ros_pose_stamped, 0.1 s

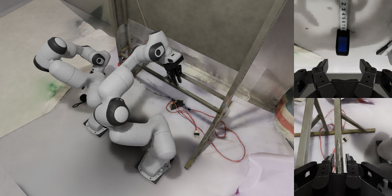R 328 -125 400, 1 -56 -83, -100 4 -4, 24. L 49 492 93, -82 0 -57, 0 -100 1, 64. Camera -428 -495 1383, 45 36 -82, 63 -78 0
right_pose: {position: {x: 0.3284, y: -0.1254, z: 0.3997}, orientation: {x: 0.657, y: -0.695, z: 0.215, w: 0.197}}
right_gripper: {position: 0.0240}
left_pose: {position: {x: 0.0493, y: 0.4924, z: 0.0930}, orientation: {x: 0.887, y: -0.001, z: -0.462, w: 0.003}}
left_gripper: {position: 0.0638}

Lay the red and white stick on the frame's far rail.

right_pose: {position: {x: 0.3060, y: -0.1721, z: 0.3997}, orientation: {x: 0.636, y: -0.705, z: 0.220, w: 0.222}}
left_pose: {position: {x: 0.0507, y: 0.4907, z: 0.0970}, orientation: {x: 0.891, y: 0.002, z: -0.454, w: 0.006}}
left_gripper: {position: 0.0277}
